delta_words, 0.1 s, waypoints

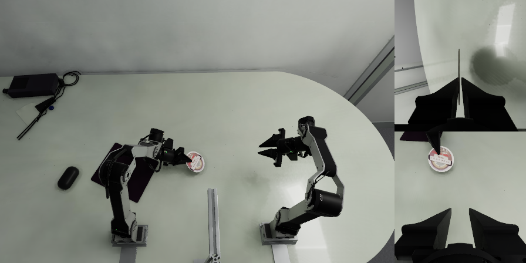R 276 828 445, -69 69 22, 30 0 95, 29. L -19 944 447, 86 50 1, -50 86 1, 3. Camera 1004, 2 84 54, 100 -2 0

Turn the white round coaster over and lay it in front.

R left 1 up 1 tipaway 0 open 1 L left 11 down 10 tipnear 1 close 3
